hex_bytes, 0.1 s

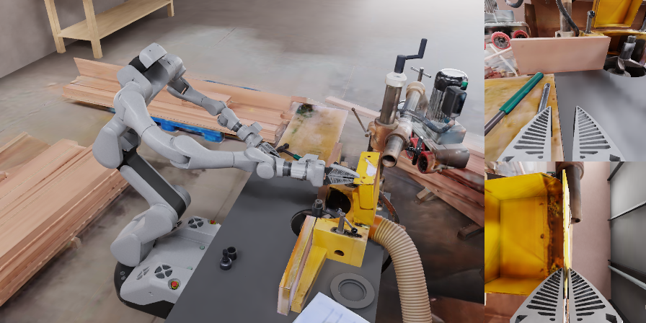R 420 941 1272, 97 -3 -26, -3 -100 0, 6. L 170 1219 1804, 76 50 -42, -48 0 -87, 41. Camera 1288, 0 56 83, 100 0 0

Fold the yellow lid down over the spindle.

80E7E977A7948037FFFE8800800800800800800A6E
